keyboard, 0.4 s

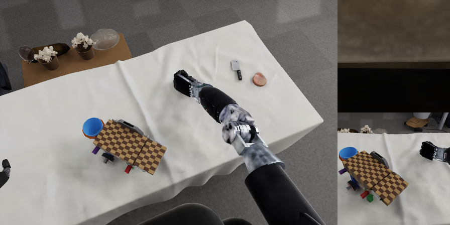R 70 760 552, -8 42 90, -100 0 -8, 9, tips 27 26 141, 16 57 139, 2 26 75, -14 30 76, -32 34 79. L -491 631 172, -19 60 78, -28 -79 54, 34, tips -16 20 141, -5 77 137, 6 33 70, 22 35 69, 39 39 70. Camera 764, 1 89 45, 100 -1 0

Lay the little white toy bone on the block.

R> a1 r17 s4 x9 L> z7
